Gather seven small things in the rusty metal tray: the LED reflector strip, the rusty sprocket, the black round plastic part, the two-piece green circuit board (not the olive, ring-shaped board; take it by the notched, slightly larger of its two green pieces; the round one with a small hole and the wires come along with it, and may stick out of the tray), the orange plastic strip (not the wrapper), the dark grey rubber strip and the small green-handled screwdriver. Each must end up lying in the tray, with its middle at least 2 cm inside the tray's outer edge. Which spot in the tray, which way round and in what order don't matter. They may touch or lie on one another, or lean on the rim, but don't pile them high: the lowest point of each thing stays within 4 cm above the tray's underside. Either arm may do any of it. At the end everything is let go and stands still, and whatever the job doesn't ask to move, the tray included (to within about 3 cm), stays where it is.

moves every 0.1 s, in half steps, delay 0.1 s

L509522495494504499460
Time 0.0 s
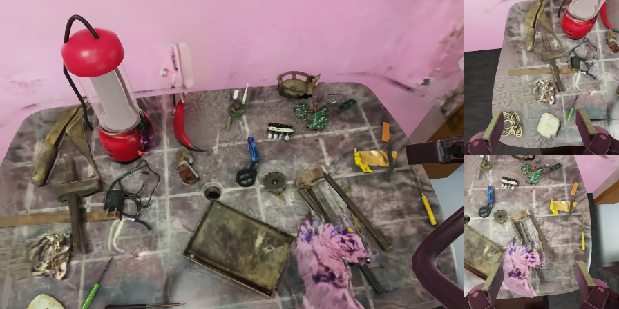C560 R575620322494589546599500514091e579574172 L388621301496588547600500507091e418574154

L519544490488508499460
L530568485482512498460
L540582480478514498460
L546588478478516500468
L548590478478518500478
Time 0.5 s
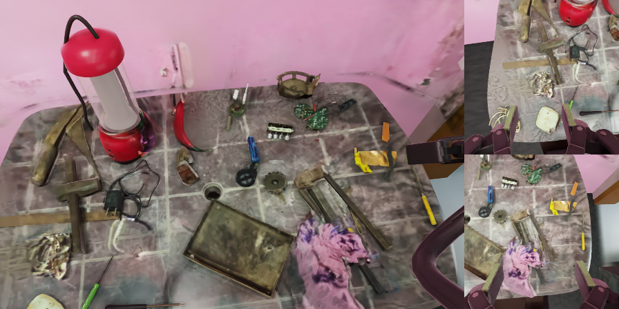C560 R575620322494589546599500514091e579574172 L390628299498591541600500504060e417573155

L548588478476518500487
L548588478476518500500
L548588480476518502500
L548588480476518502500
L546588482478518502500
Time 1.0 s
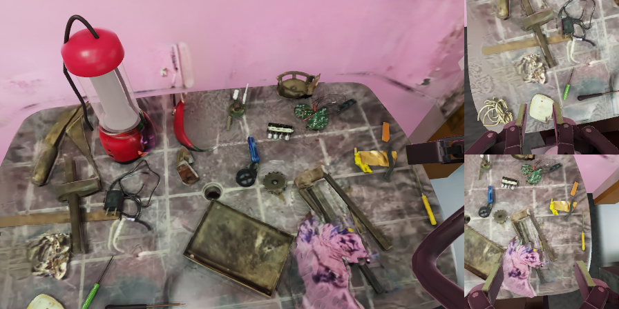C560 R575620322494589546599500514091e579574172 L398645295502596527600500495037e413569159

L546588484478518502500
L545588486480518502500
L547590486480518502500
L547590486480518504500
L548590484478518504500
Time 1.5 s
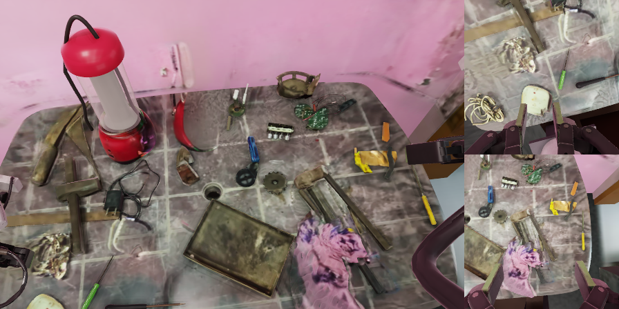C560 R575620322494589546599500514091e579574172 L405663290501599510599500484037e410561170

L547590486478516504500
L547592486478516504500
L547594488478516504500
L547594486478516504500
L537568493484510502500
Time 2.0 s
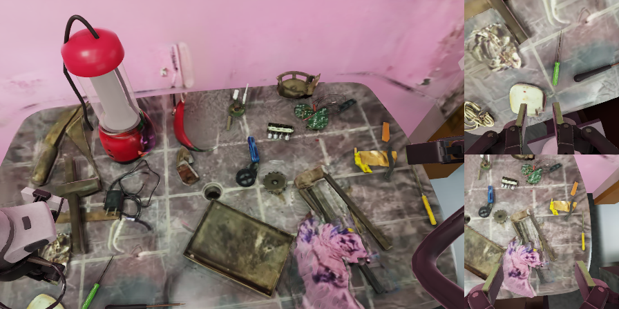C560 R575620322494589546599500514091e579574172 L411678287498600497597501474037e409553184

L535562495486508503500
L532554501488506503500
L532550501488506503500
L526538504492504501500
L524534504494504501500
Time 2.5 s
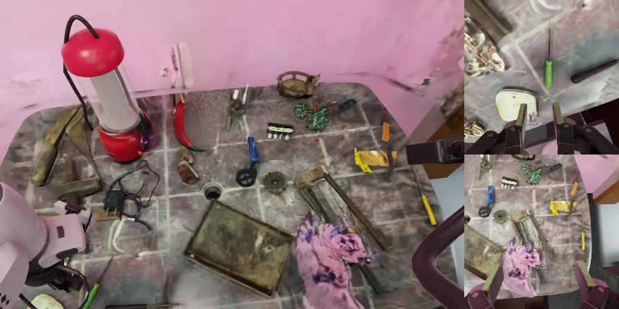C560 R575620322494589546599500514091e579574172 L416691283495599487594500467037e410549202

L522530506496502502500
L520526506496502502500
L520524506
L518520506498502502500
L518520506
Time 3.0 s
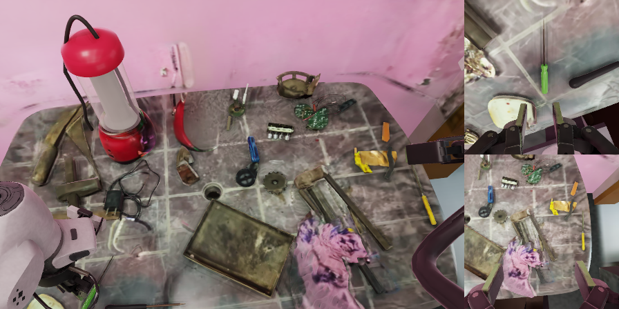C560 R575620322494589546599500514091e579574172 L417696283495598483594499465037e410548212

L518518506498502504500
L516518505
L514512505
L511508507
L509502509
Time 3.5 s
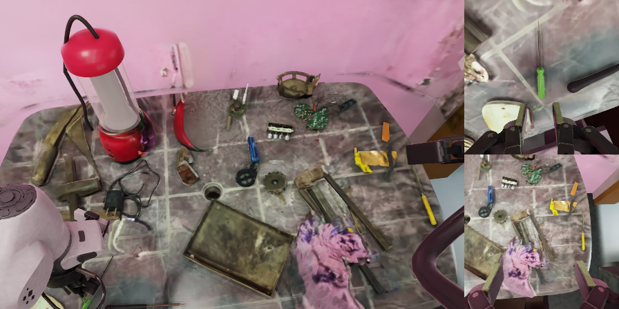C560 R575620322494589546599500514091e579574172 L419700282494598481593499464037e411548216

L507500509
L507498509
L507498507
L505498507
L504498504
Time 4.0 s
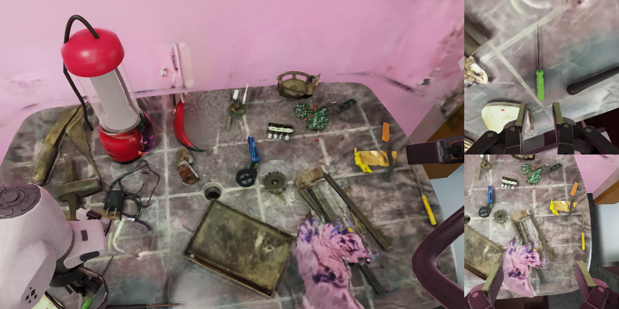C560 R575620322494589546599500514091e579574172 L420700283494598481593499464037e411548218

hold
hold
hold
hold
L500516500
L500530502502500498500
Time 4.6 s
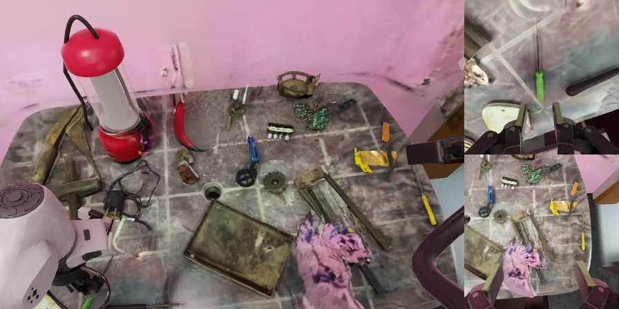C560 R575620322494589546599500514091e579574172 L420700283493598482593500464037e411548218

L500546502
L498554500502500498500
L496548498
L494544495
L492538495
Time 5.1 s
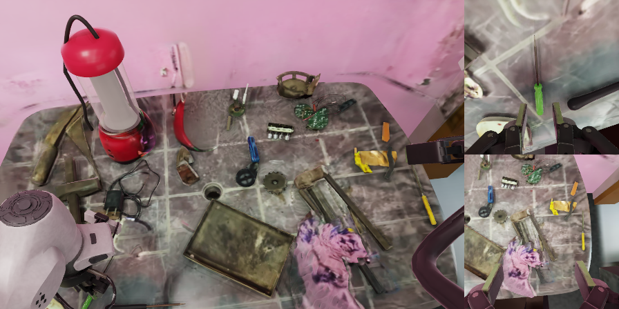C560 R575620322494589546599500514091e579574172 L421707285494598484593500463037e412549227

L490528497
L490524499
L490520501
L492516501
L492512501
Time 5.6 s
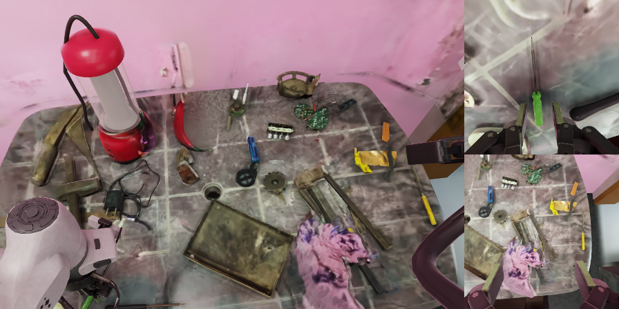C560 R575620322494589546599500514091e579574172 L421712284494598484593500463037e412550233

L490510497
L489508491496498502500
L487506491
L489502493
L488500495
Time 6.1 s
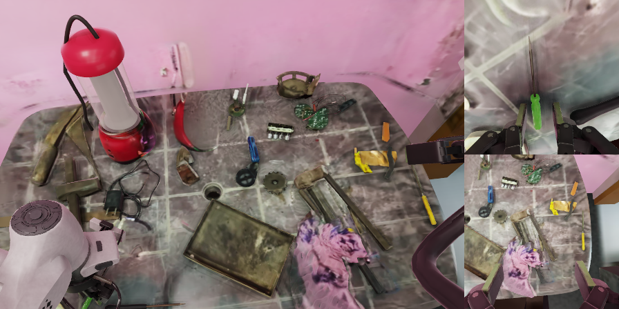C560 R575620322494589546599500514091e579574172 L421714283493598483593500463037e412551236

L488498497
L488498497
L488498497
L490498497
L492498497
L494498495
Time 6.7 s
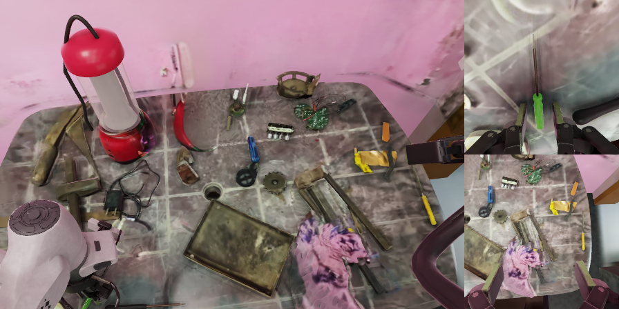C560 R575620322494589546599500514091e579574172 L420714283493598482593500464037e412551236

L498498498
hold
hold
hold
hold
L500498500500502500463
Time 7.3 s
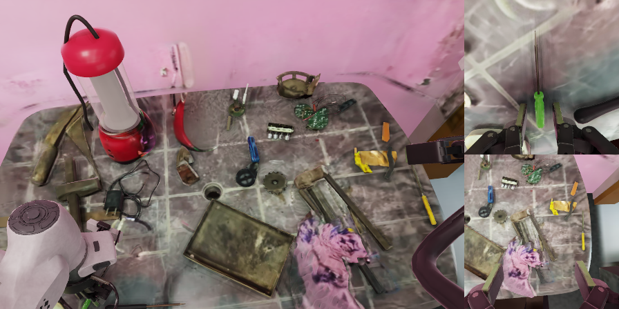C560 R575620322494589546599500514091e579574172 L420714282493598482594500465037e412551236

L500498500500502500463
L500500500500502500465
L500500502500502500475
L500500502500502500485
L500500500500500500490
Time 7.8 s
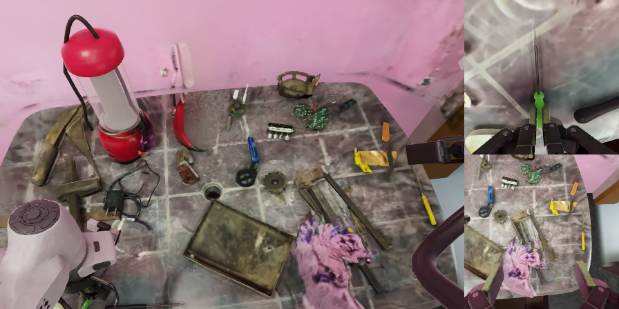C560 R575620322494589546599500514091e579574172 L420714282493598482593500464011e412551236

L500478500500500500490
L500456500500500500490
L508430503500496500490
L518410504502492498490
L540406506502482496490
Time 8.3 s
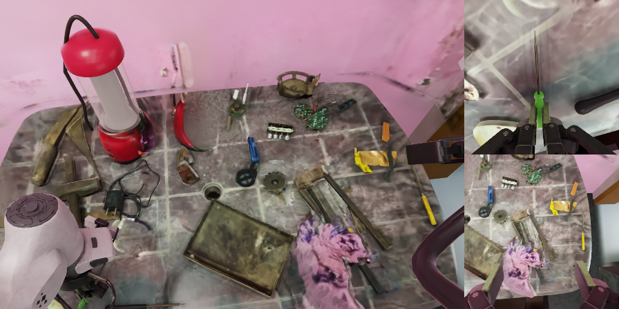C560 R575620322494589546599500514091e579574172 L419710283492598480593501463011e412550232

L556410505504476496490
L575428509504472496490
L589446510502468498490
L599468513500464498490
L605484514498464498490
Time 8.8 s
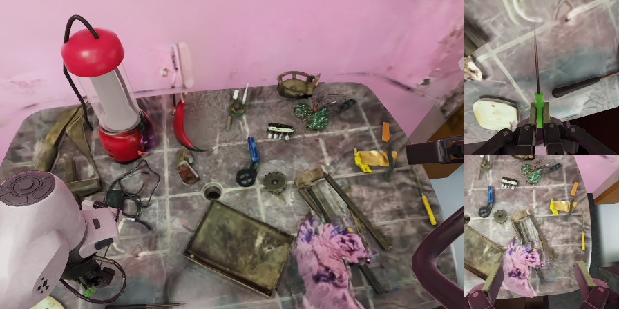C560 R575620322494589546599500514091e579574172 L428695285494598481597501476011e412548215

L607496516498462498490
L609504518498462498490
L611510520496462496490
L613512521494462495490
L613514521494462495490
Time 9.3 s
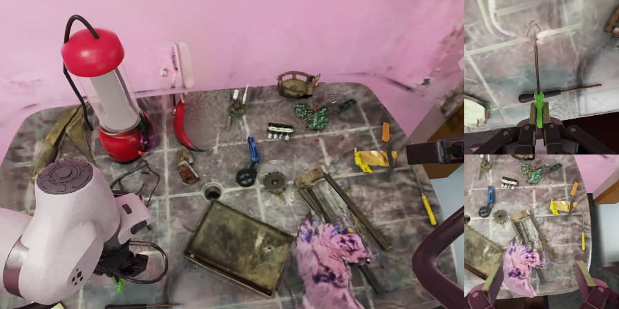C560 R575620322494589546599500514091e579574172 L444692289498598482600502495011e415548217

L612514523494462495490
L614514523494462495490
L614514523496460496490
L614514523496460496490
L615516521496460496490
